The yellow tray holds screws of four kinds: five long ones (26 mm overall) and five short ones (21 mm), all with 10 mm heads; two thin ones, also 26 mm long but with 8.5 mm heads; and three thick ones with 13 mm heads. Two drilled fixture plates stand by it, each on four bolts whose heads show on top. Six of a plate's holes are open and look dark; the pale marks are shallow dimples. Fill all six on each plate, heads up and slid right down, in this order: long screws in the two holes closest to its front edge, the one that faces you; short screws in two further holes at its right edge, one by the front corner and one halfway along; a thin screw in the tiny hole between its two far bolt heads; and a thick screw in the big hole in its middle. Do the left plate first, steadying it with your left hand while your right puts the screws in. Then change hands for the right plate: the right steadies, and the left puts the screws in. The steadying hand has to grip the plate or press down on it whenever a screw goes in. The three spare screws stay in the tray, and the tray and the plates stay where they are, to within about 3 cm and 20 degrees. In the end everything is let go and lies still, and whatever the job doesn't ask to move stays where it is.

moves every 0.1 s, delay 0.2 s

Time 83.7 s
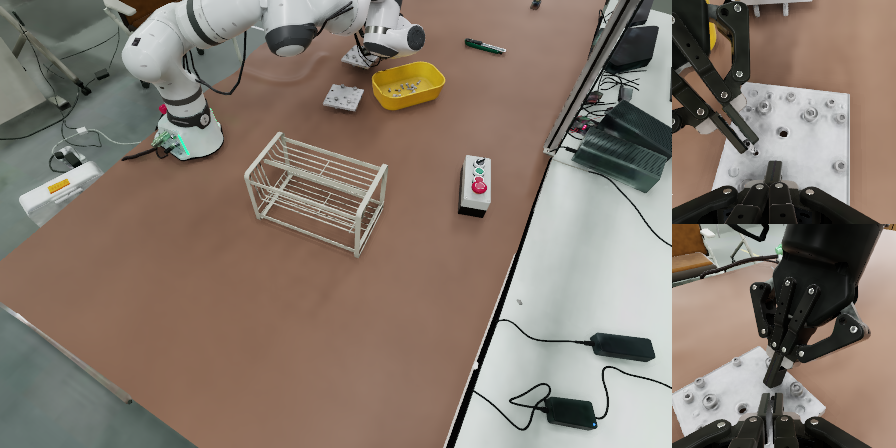C554 R529705601469555577593501536008e466610486 L526708607480584450407500537000e521554687

R501501499 L500506506
R497501502 L500506506
R497502501 L500506506
R499503499 L500506506
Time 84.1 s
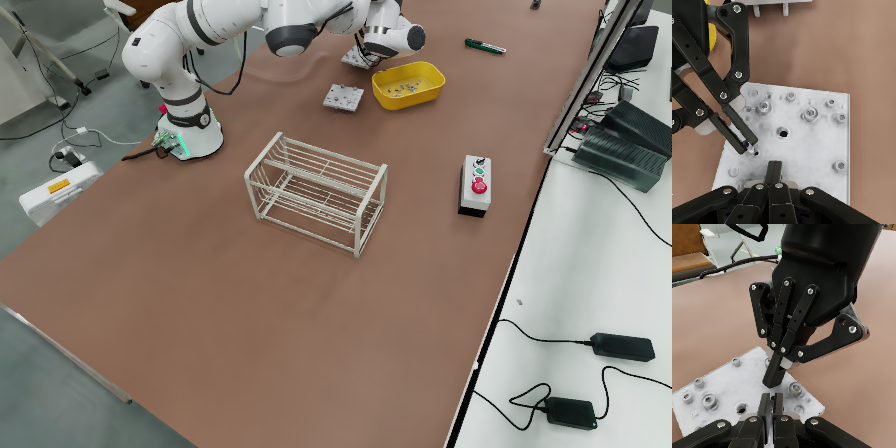C554 R530705601469555577593501536008e466610486 L526708607480584450407500537000e521554687

R501503498 L500506506
R500503498 L500506506
R500502499 L500506506
L500506506
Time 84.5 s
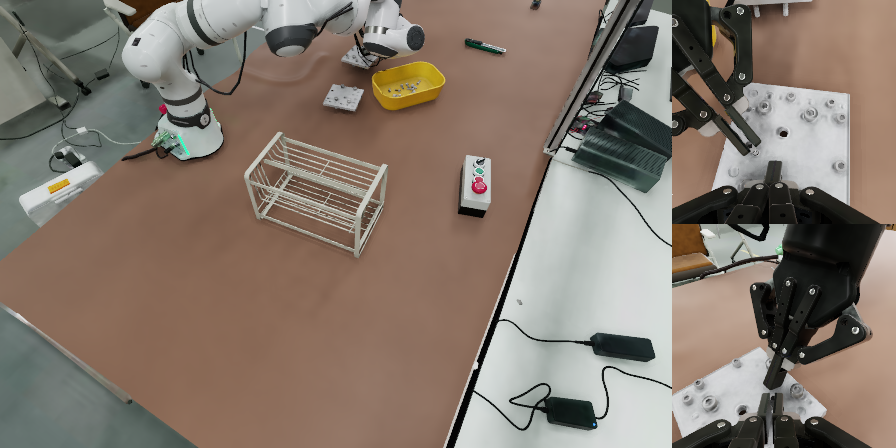C554 R529705602470555578593501536008e466610486 L526708607480584450407500537000e521554687

L500506506
L500506506
L500506506
L500506506
L500506506
L500506506
L500506506
L500506506
L500506506
R500501499 L500506506
R500502500 L500506506
R500503500500500500514 L500506506
R500504500500500500510 L500506506
R500502500500500500509 L500506506
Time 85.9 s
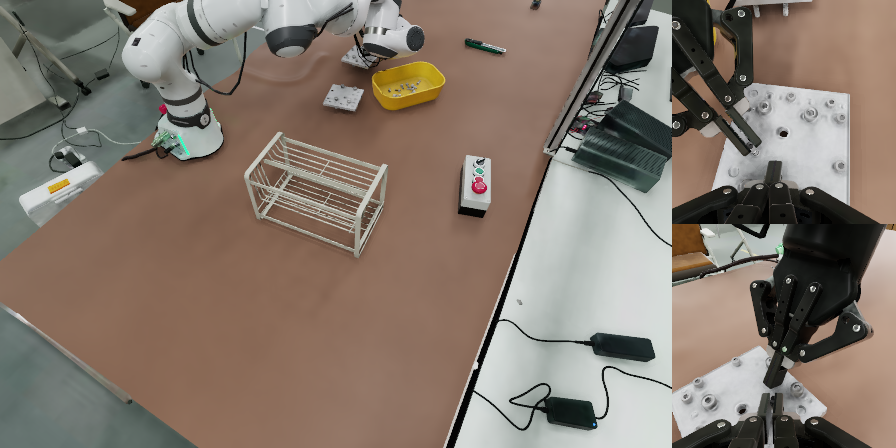C554 R529706601470555578593500536008e466610486 L526708607480584450407500537000e521554687

R499498503 L500506506
R500491500500500499500 L500506506
R502487495499499499500 L500506506
R507481480489493494500 L500506506
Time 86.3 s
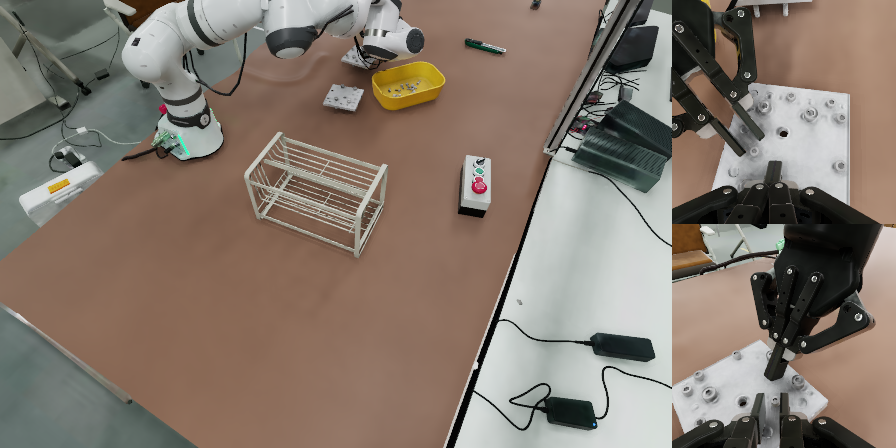C554 R530707600470556577593500536017e466608486 L526708607480584450407500537000e521554687

R510480468480486489500 L500506506
R514481462472481482500 L500503503
R514487462470478478500 L500501500
R514498460470477476500
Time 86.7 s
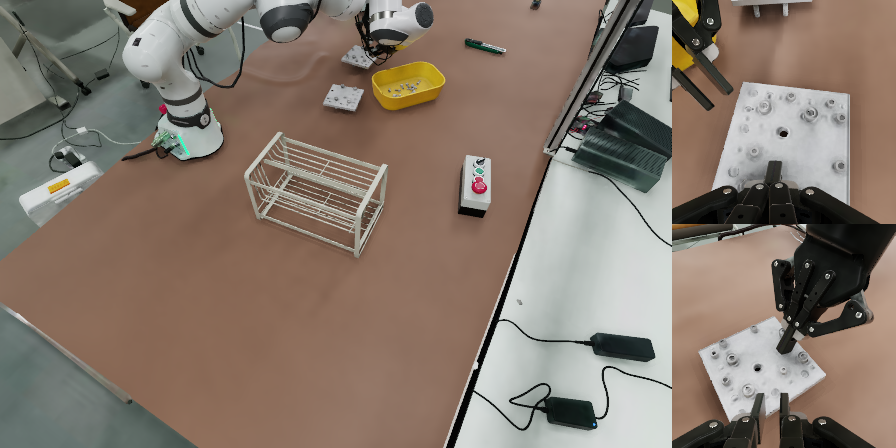C554 R534699586470579554584495554017e462598490 L526708607480584450407500537000e521554687

R515498459471477475500
R515499457473476474500
R515501457475475473500
R514506459479478475500
